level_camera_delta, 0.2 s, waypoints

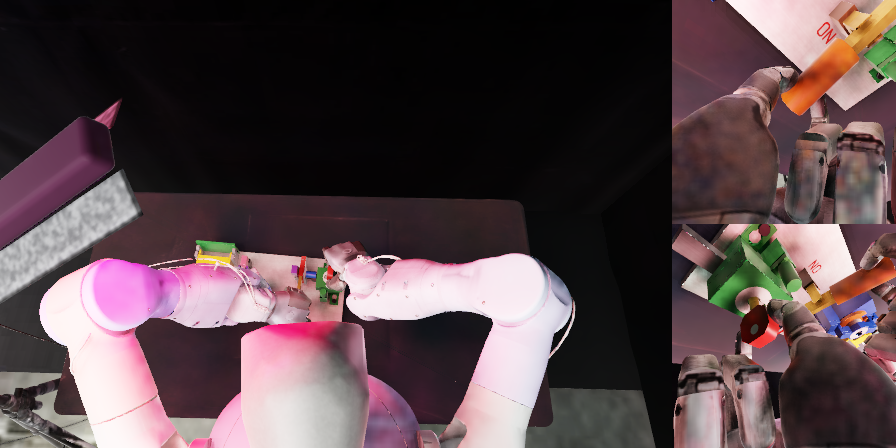R -16 1101 358, -17 99 1, -4 0 -100, 30, tips -52 -70 199, -49 -109 200, -28 -74 101, -8 -76 93, 11 -84 84. L -106 1130 258, 2 95 30, 100 0 -9, 22, tips -46 80 193, -46 111 193, -28 79 96, -7 80 91, 12 87 82. Camera 1201, 0 91 41, 100 0 0

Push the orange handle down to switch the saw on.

R500500500500500500470t500501500i500500500r500500500 L500504499501500500478t500500500r500500500
